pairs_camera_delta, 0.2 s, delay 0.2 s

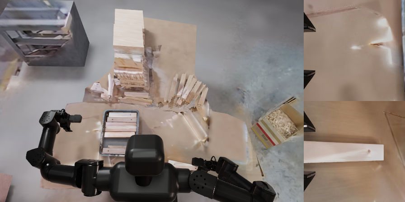R 297 473 1320, -47 34 81, 19 -86 47, 66. L -591 189 1368, 4 49 87, -3 87 -49, 64. Camera 1428, 1 -48 -88

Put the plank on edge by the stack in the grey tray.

R: position x=-2 y=+8 z=+13 rotation rx=-0.2 ry=+0.0 rz=+0.0 grip=-1 | L: position x=+0 y=+0 z=+0 grip=+1
